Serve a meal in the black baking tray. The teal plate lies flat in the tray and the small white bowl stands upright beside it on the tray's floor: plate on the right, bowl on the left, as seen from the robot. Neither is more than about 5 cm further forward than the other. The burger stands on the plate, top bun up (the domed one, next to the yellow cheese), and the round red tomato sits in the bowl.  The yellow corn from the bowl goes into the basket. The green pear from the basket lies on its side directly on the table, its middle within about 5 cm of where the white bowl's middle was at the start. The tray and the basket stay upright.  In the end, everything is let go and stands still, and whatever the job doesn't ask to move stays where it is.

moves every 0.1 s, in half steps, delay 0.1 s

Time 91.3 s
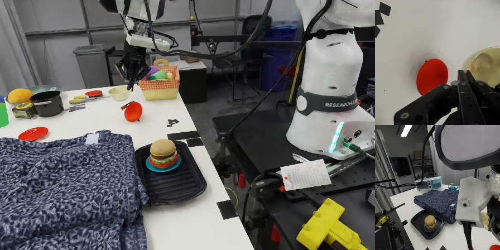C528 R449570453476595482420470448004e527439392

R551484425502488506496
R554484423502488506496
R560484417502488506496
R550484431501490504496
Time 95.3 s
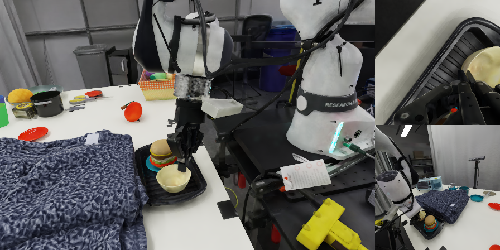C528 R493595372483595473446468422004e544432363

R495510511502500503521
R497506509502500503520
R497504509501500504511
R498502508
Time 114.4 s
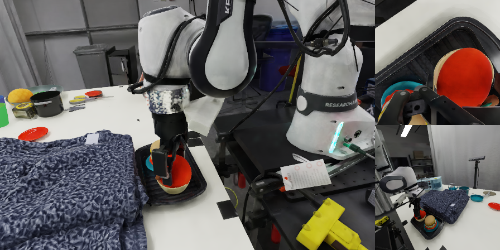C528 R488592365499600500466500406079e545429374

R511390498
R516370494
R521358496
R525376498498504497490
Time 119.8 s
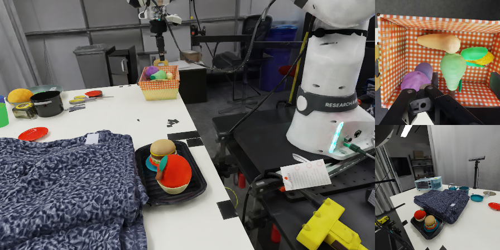C528 R470565540502600500513500401069e517476433

R469524501501490504500
R475522502501492502500
R483518504
R492510506
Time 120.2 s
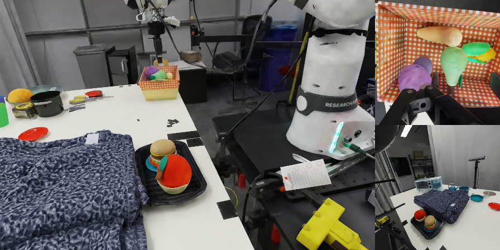C528 R466567539501600500517500401069e517478433

R498502504
R502494503
R503492501
R502492499
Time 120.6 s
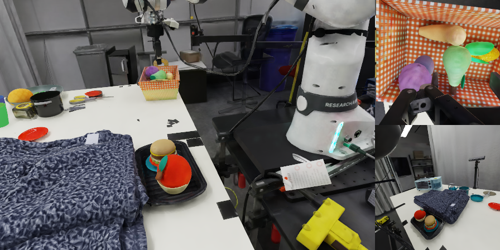C528 R466568540501600501518501402069e517480434

R499496496
R500496493
R500498493
R500498493
R500498493
R498496494
R502516496498506501500
R506534498498512501500
R510552501498514501500
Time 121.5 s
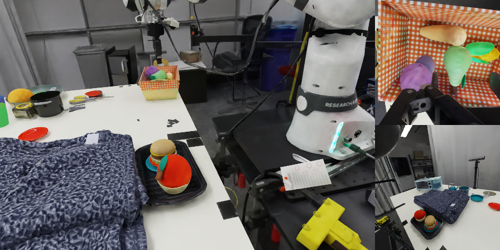C528 R466568540501600500517500401069e517480434

R511566505500514500500
R507574510503510501500
R503576515504508499500
R501572516507506500500
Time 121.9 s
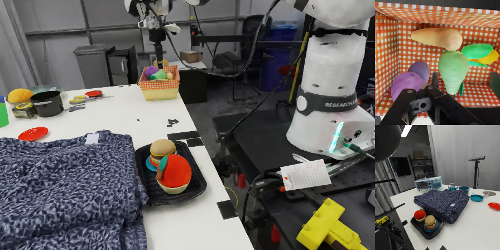C528 R467576538500600497513497401069e516482434

R499566517507506500500
R498554518507504500500
R498544518507504500500
R499532520507504500500
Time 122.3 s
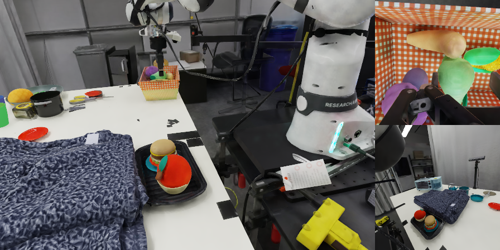C528 R468583538500600497513497401069e516485435

R497526521507504500500
R497520521507504500500
R496518519507504500500
R496516519507504500500
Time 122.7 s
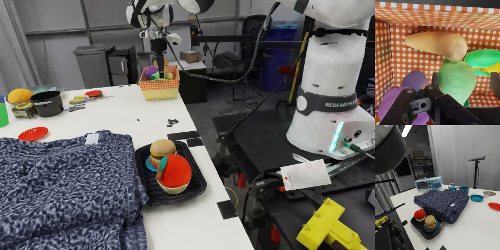C528 R468584538501600497512497401069e516486435

R496516519507504500500
R496516519507504500460
R496516519507504500460
R497516517506502501460
R496512512504502499460
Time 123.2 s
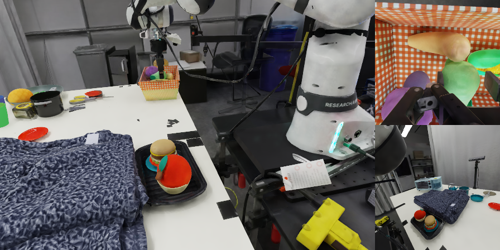C528 R468585540500600499511499401048e516487435

R498506508503500501460
R498500504500500500460
R498498501500500500470
R500498500500500500473
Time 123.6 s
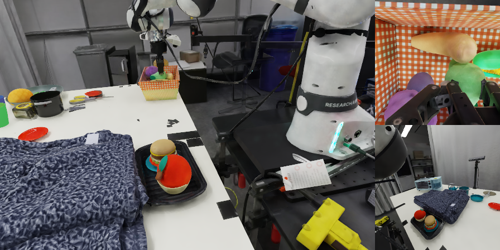C528 R467586541500600500511500401026e516488436

R502500499500500500473
R501500497500500500473
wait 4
R501476497
R502452499
R501412497
R502374496
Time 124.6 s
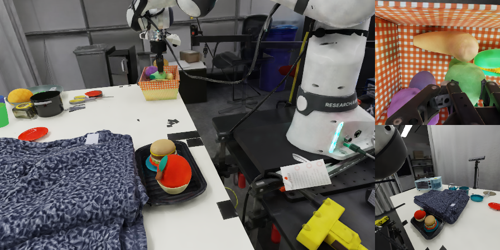C528 R467585542500600501511501401026e516487436

R505352489
R508342483493500497490
R513364479494500494490
R514388481494500494490
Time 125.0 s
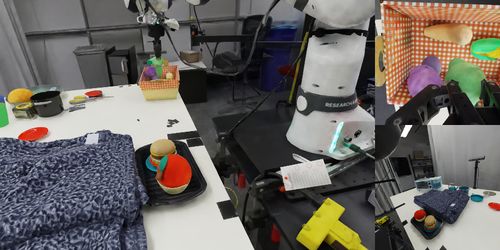C528 R465564543497600502511502401026e517479434

R517432482496500493490
R516466484496500493490
R517486486497500492490
R517494486496500491490
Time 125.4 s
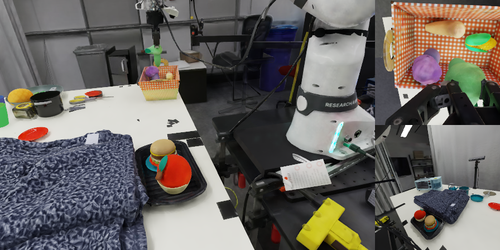C528 R465556542497600501511502401026e519475434

R517494486497500492490
R517494486497500492490
R512492489498500494490
R509492492
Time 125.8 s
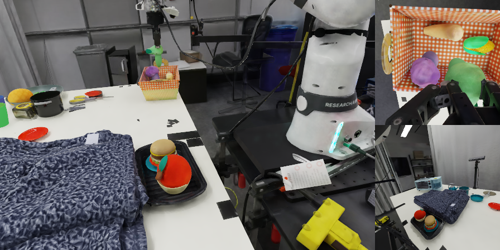C528 R467556542499600501511501401026e519475434

R506492494
R504492495
R502494496
R502498496
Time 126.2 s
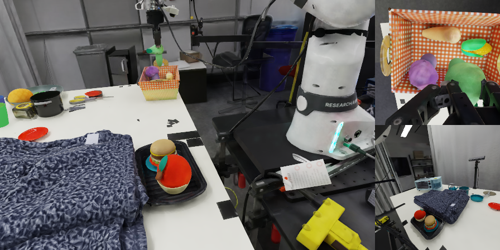C528 R467555541501600500511500401026e518475433

hold
hold
hold
hold
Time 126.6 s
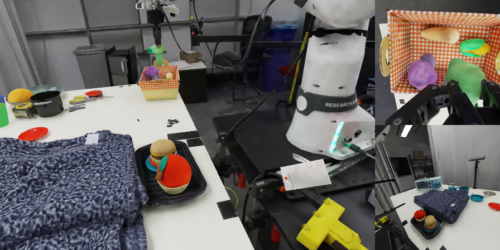C528 R467555540501600500511500401026e518474433

hold
R498500504
R498498504
R498500504
R498500504
R498500504
R499500503
R492488491499508506490
R483474478497514509490
R469472453492526517490
R457474432487536523490
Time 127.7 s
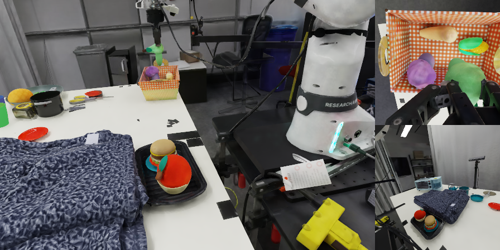C528 R466553539499600499507499400026e518471431

R450484418483544528490
R449492414481546529490
R451498412478548529490
R454500413476548528490
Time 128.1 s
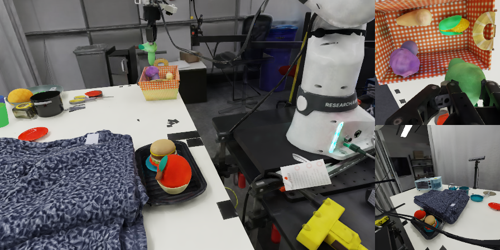C528 R459551527486599493488491401026e518465425

R454500413476548528490
R453500416473548528490
R451506415473548528490
R451512415470548527490
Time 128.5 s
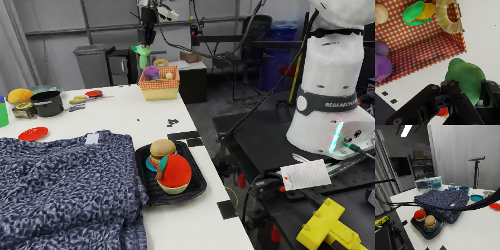C528 R453552517475596486471479407026e518460420

R450524418469546526490
R452534421469546526490
R466526446478534517490
R469534451478532517490
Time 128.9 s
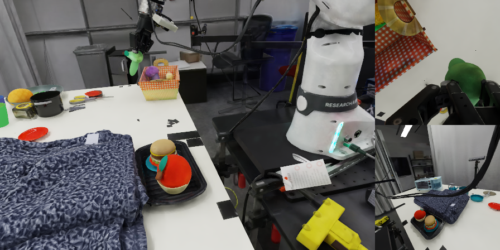C528 R445557503460589478455460420026e518456416

R467536450477534516490
R467532457479532516490
R467540455477532516490
R463544452474532515490
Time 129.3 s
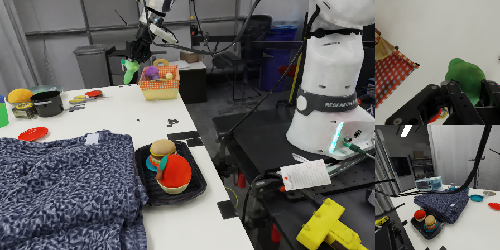C528 R441564495452584475448450431026e517456414

R468538459476530514490
R466544460476530514490
R464548461473532513490
R468544471474530512490
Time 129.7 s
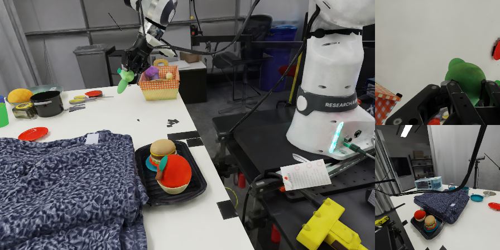C528 R436570486444577470444438444026e516457413

R468552471474530512490
R467558472472530512490
R469554480475528509490
R474560486477524508490
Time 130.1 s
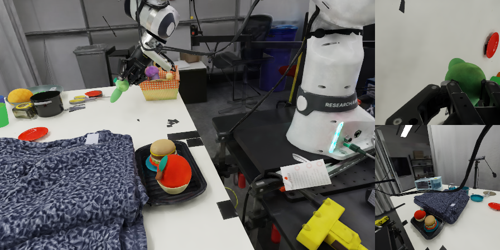C528 R432578477437570467442429460026e515459414

R477564494481522508490
R482564505486518507490
R486564514489514505490
R488552522495510503490
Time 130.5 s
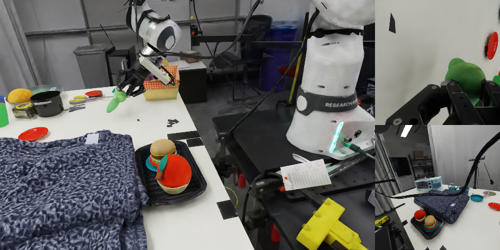C528 R430586472433566465441425470026e513463415

R487542528498508504490
R485528532501506504490
R485522532501506504490
R489520534502506506533
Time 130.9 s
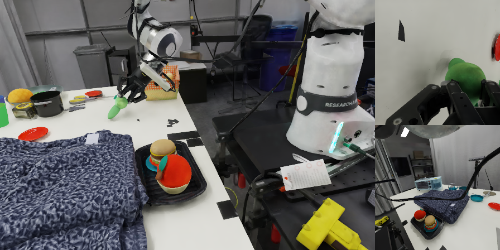C528 R430590472433566465441425472026e512466416

R492522534502506506533
R496526534501506504533
R496526534501504504526
R499522534501504504517
